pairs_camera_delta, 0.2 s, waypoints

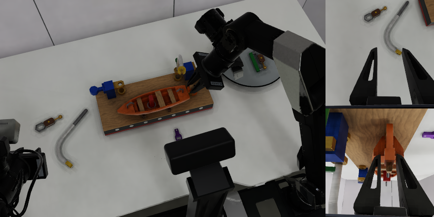R 80 -58 941, -50 52 70, 28 85 -44, 21. L -285 92 755, -3 -31 95, 100 -5 1, 34. Camera 902, 0 -45 -89

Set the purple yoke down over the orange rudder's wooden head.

R: position x=+2 y=-3 z=-1 rotation rx=-0.2 ry=+0.1 rz=+0.1 grip=+1 | L: position x=+0 y=+0 z=+0 grip=+1
